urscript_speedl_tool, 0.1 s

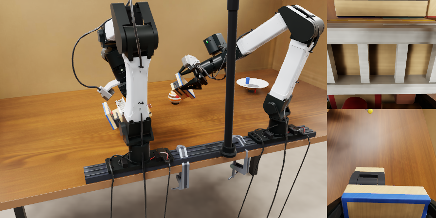R 69 359 1092, -86 50 11, -23 -57 78, 64. L -98 382 944, 35 94 6, -28 5 96, 63. Camera 517, 0 40 92, 100 1 0

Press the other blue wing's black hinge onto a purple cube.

speedl(in_tool([0.080, -0.027, 0.036, 0.07, 0.28, -0.62]), a=5) # right
rq_move(193) # right
speedl(in_tool([0.000, 0.000, 0.000, 0.00, 0.00, 0.00]), a=5) # left
rq_move(195) # left
